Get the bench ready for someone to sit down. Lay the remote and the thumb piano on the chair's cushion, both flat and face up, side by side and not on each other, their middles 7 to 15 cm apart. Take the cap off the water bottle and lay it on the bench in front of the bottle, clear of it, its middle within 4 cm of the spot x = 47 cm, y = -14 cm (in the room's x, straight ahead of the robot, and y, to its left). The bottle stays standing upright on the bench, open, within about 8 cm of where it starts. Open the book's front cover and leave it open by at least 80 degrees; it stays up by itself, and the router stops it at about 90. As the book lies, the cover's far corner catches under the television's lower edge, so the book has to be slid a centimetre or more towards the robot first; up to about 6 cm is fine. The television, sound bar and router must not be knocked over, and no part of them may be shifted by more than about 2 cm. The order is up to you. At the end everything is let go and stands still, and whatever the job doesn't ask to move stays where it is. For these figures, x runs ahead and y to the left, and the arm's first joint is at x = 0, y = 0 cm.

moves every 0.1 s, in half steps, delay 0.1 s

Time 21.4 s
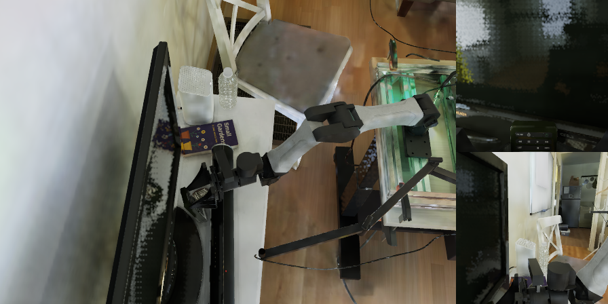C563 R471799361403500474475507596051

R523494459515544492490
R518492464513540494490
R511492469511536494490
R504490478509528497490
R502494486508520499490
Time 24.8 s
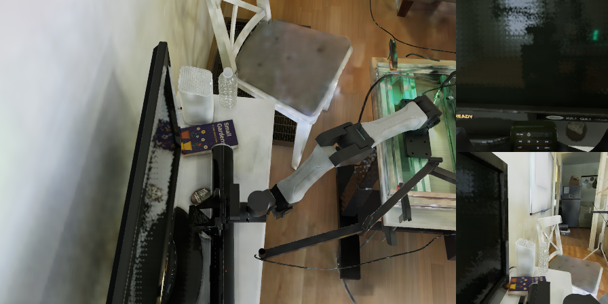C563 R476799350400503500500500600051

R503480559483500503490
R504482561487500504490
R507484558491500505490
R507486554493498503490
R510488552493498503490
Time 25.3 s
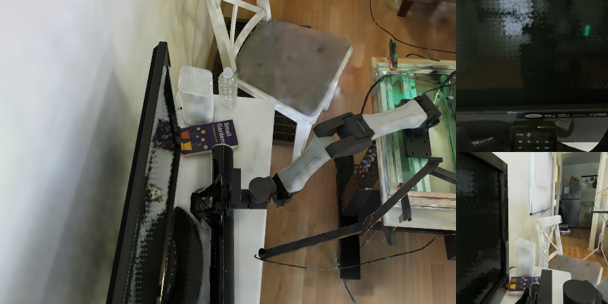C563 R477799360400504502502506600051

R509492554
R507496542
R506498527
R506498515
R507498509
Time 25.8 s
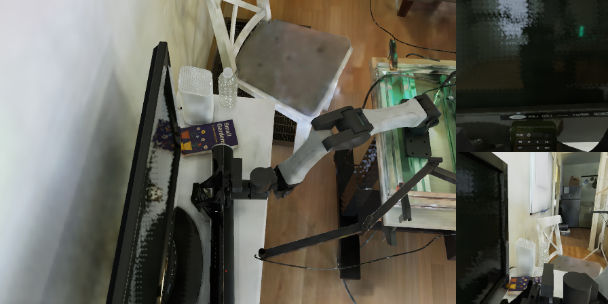C563 R478799367400503502503508600051

R501500506498478500490
R497500506498458500490
R489502516498450498490
R487504528499452496490
R489506533499454496490
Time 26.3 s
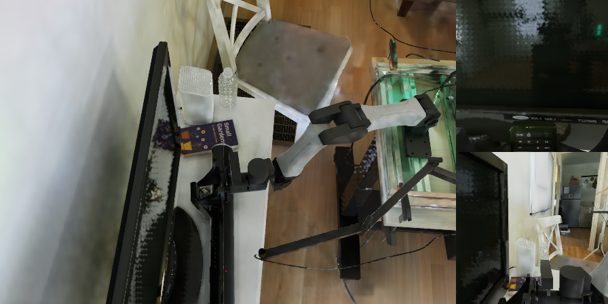C563 R476799368401502487487509599051

R492508527499454494490
R495508519499452494490
R493510517499452494490
R486508524499458494490
R481508531499462496490
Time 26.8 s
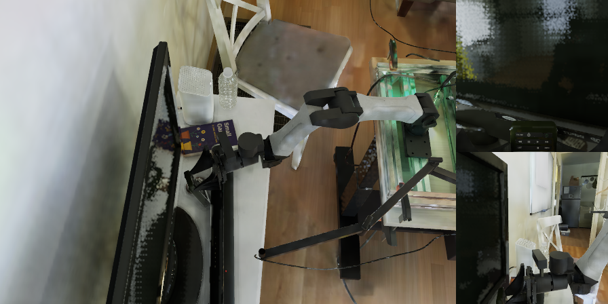C563 R472797377407502464464510593051

R485520530499470496490
R494540525499478492490
R507564509500484486490
R507562505500492486490
R507556507500496488490
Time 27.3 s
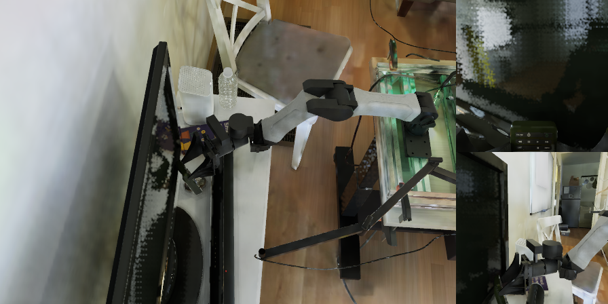C563 R468791382413498451451509587051

R505550509500498488490
R505548509500498490490
R505548509500500490490
R507546509500500490490
R505534509499500492490
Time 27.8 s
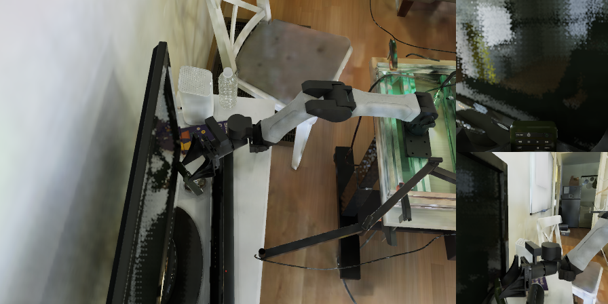C563 R468794382414500449450510586051

R503524505499500494490
R506524503501500494490
R506524503501502494490
R506522503501502494490
R506522503501502494490
R506522503501502494490
R506520501501502494490
R506520501501502494490
R506520501501500494490
R506520501501500494490
R506520501501500494490
R506520501501500494490
R506520501501500494490
R506518501501500494490
R506520501501500494490
R506518501501500494490
R506518501
R503514492
R501510484
R500508478
R499504471
R497504479501502494490
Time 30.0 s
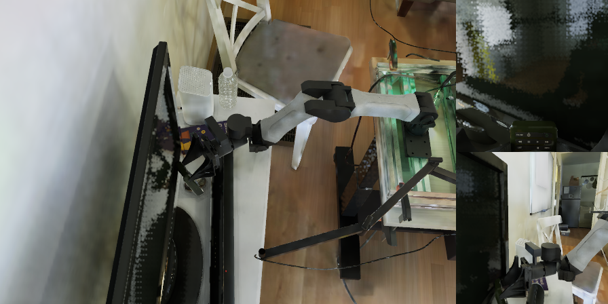C563 R468795382414500449449510586051

R497504479501502494490
R497504479501502494490
R497504479
R497504479501502494490
R497504479
R505472481496502510490
R513438482492504523490
R521418481492504525490
R522400479493502521490
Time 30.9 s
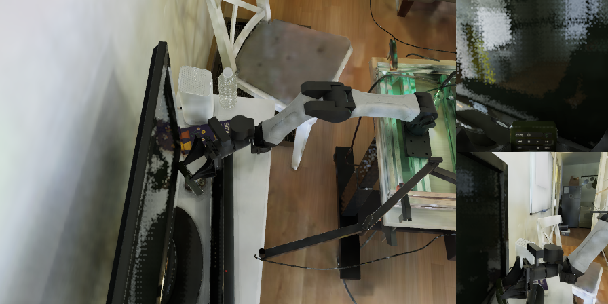C563 R470795383413496451451508587051

R514364476497498518490
R507326471499496518490
R499292469501496520490
R491258470504498525490
R495242483506504525490
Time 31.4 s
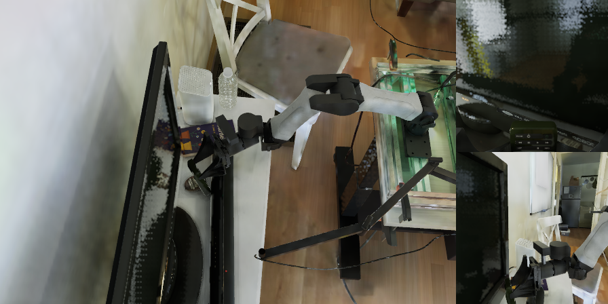C563 R477793384411507455456511589051

R505238493509510522490
R535280510513518506490
R557332521518524491490
R576370533522530479490
R583390538523532473490
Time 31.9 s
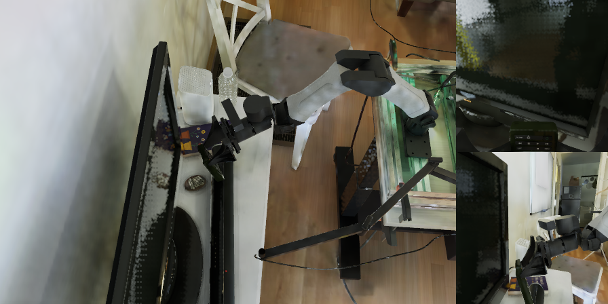C563 R487779389410527465466510594051

R571386536522530479490
R558374532518526487490
R533366522514522500490
R518366513511518508490
R500368502507512517490
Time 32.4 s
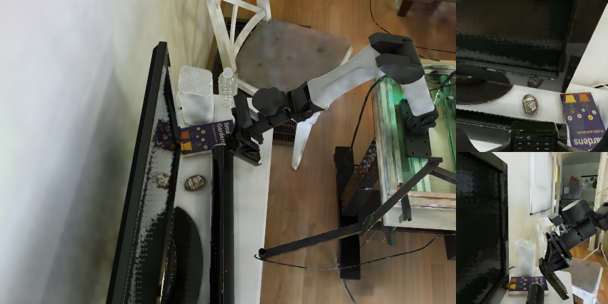C563 R506780398420559487486503599051

R487366492502508523490
R472362485499502532490
R459354479496500538490
R449348476495498544490
R445344475493498545490
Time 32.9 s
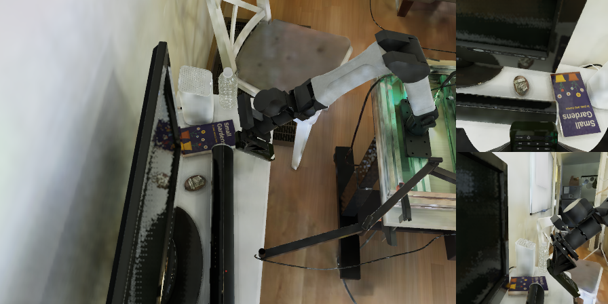C563 R512782401428569494491499600051

R442344472492498547490
R442342472492498547490
R441348474492498547490
R444366481493498541490
R451396490494500536490
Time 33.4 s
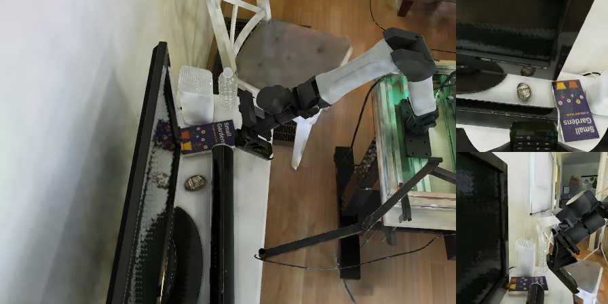C563 R510773399423563493490499599051

R464434496496500526490
R482472499498500514490
R494500501
R500508502
R500510502
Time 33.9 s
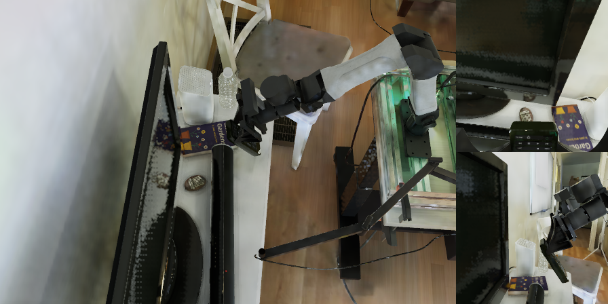C563 R505762398415552491490500599051

R502510502
R502512502
R504512503
R504512501
R504512501
R504512501
R502510500
R502510500
R502510500
R502510500
R502510500
R458490459488484522490
R412468419474468546490
R387470395468460558490
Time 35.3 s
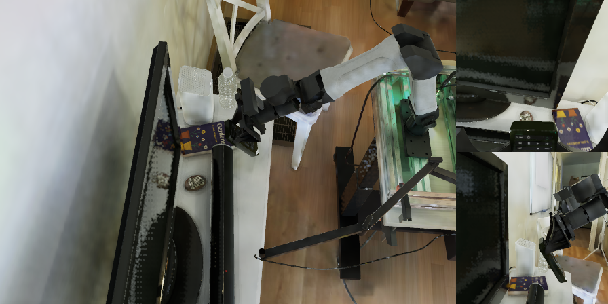C563 R502761396413548489488501599051

R382470381466454559490
R383462384470458560490
R383450388472460562490
R409480410479468553490
R438522433483476540490
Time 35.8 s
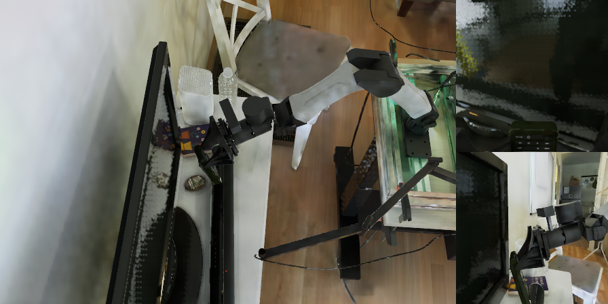C563 R481768380409520465466511594051

R473566457490484525490
R489594470494490513490
R496594477497492508490
R495580479497494506490
R489542478496494510490
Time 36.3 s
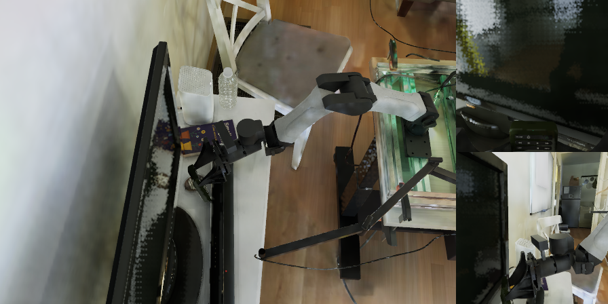C563 R477790376410513459461512591051

R489520478496494512490
R487496478496494512490
R487480478496494513490
R487472478496494512490
R489472478496494512490
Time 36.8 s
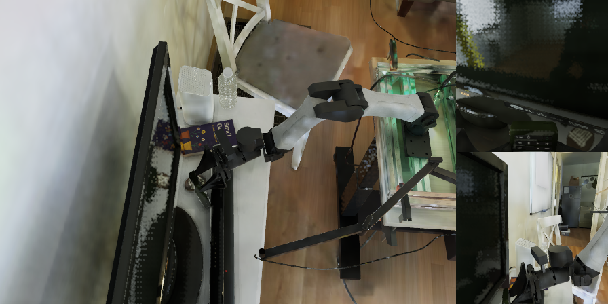C563 R477798376410513459460512591051

R491478478496494510490
R493482479497494508490
R495486481497494506490
R498492488
R501500496
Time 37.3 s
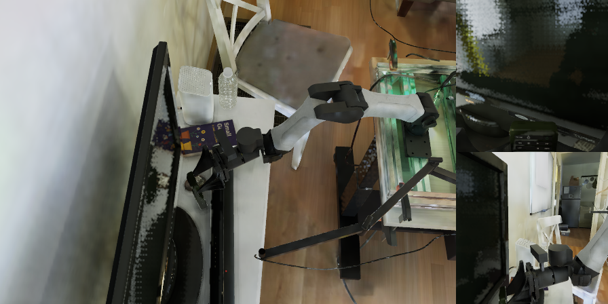C563 R476795373410508457458511590051

R502504502
R501506504
R499504504
R499502504
R499502504
R499502504
R499502504
R499502504
R499502504
hold
R500508502
R500514502
R498516500
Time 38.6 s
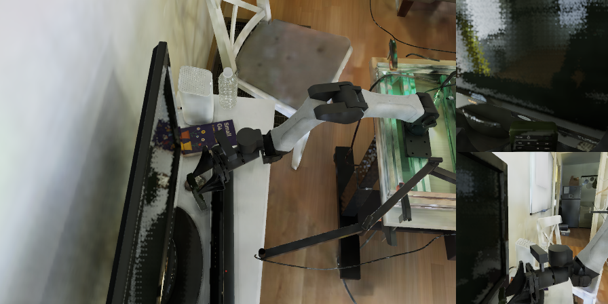C563 R476795372411508456457512589051

R498516500
R496508499
R496502501500500500490
R496500501
R496504499
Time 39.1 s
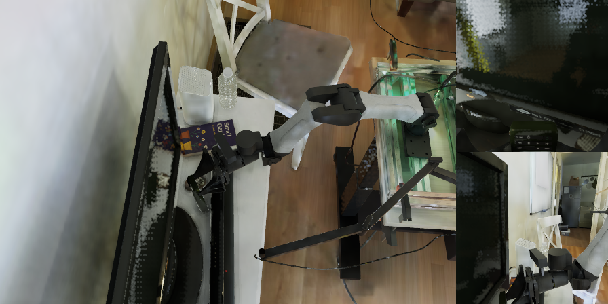C563 R476798372411509456457512589051

R498508498
R498512500
R498512500
R500516500
R502518500
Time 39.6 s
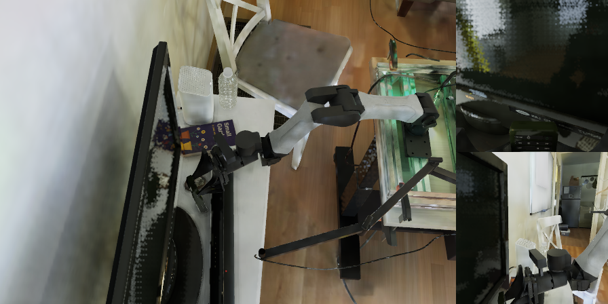C563 R475799372411508456457512589051

R502522500
R502524500501500494490
R500500500500500500490
R500500500
hold
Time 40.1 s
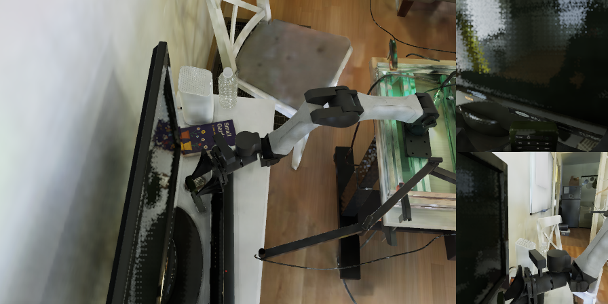C563 R474799372411507456457511589051

hold
R496504510
R493508517500504500490
R490508525
R488508537500506500490
R486508546500508500490
R485508552500510500490
R485508552500510500490
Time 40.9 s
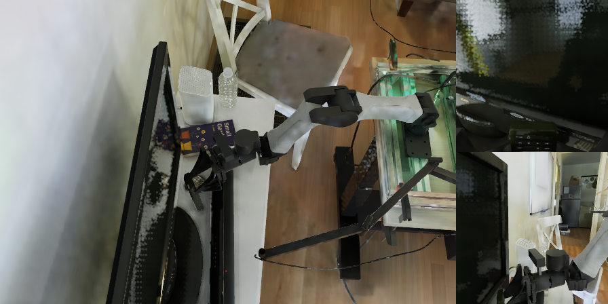C563 R473799375410506457458511590051

R486510550500510500490
R486510546500508500490
R486510546502508500490
R492510537502506498490
R495510528502506498490
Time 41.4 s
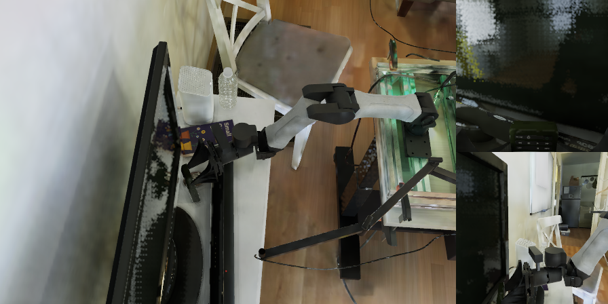C563 R470799382408504461461511592051

R497510518
R498510512
R498510512
R498510512
R498510512
R500510510
R500510510
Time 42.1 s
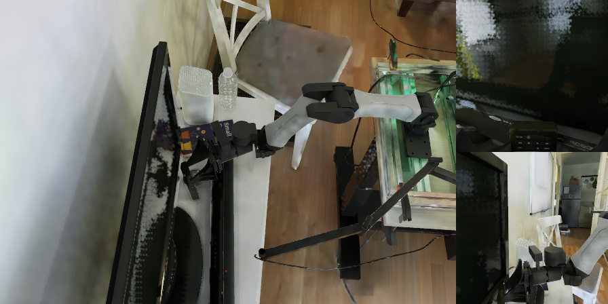C563 R470799383408504462462511592051

R501510508
R501510508
R501508506
R501510504
R502508502
R502508502
R502508502
R502508500
R502508502
R502508502
R502508502
R502508502
R502508500
R502508500
R502508500
R502508500
R501504492
R499500484
R498496477
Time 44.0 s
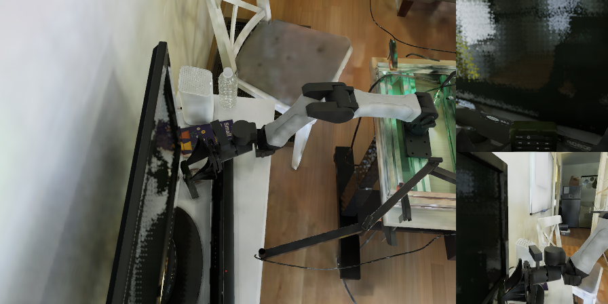C563 R470799384407504462463511592051

R497494469
R499494471
R499494471
R501494472
R503494472498494498490
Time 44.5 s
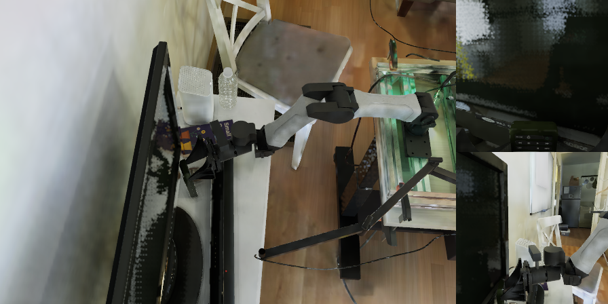C563 R469799385406505465466510593051

R503494472498494498490
R503494472498494498490
R507482467503494492490
R514468462508492485490
R519434459511492484490
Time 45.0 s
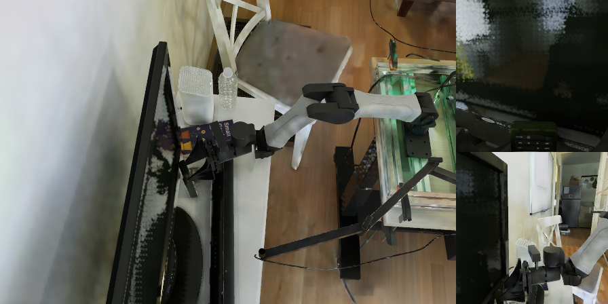C563 R469799384406506466466508594051

R521400461510492485490
R519360471507494495490
R509320481507496509490
R501290496505500517490
R495278503505502521490
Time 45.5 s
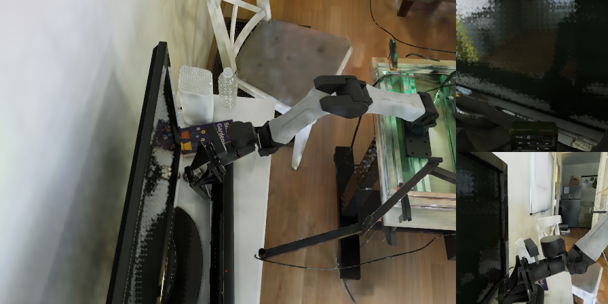C563 R474792378410524463464507593051

R519300517506508513490
R546330530506514503490
R583390548508520485490
R605434562510526473490
R614460569509526467490
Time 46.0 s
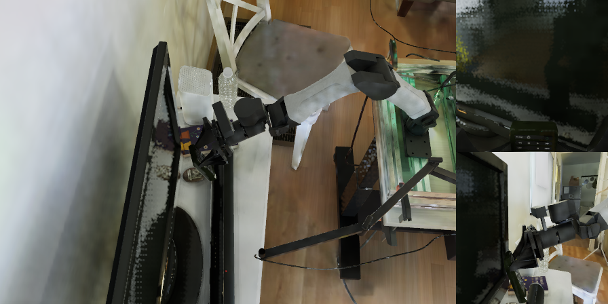C563 R481768384409530472471503596051

R612466571509528469490
R593458564507524479490
R576446557504522487490
R551440545501518496490
R534440538498514502490
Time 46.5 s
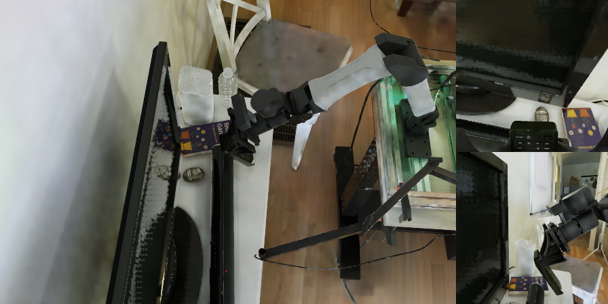C563 R502770393417554487483499599051

R518442529495512507490
R507446521494510511490
R501446516494508513490
R498442512492506515490
R496440512491506517490
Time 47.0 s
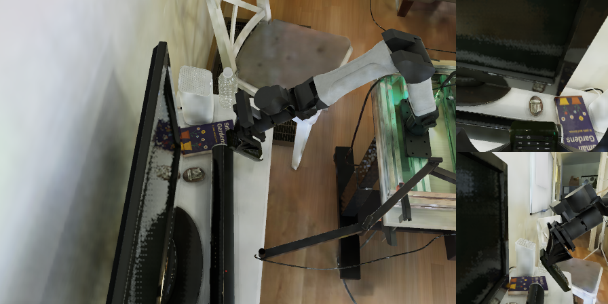C563 R506771396420559491487497599051

R494438509491506519490
R490438509493504519490
R485446504495502517490
R484462499496500513490
R488482496496500510490
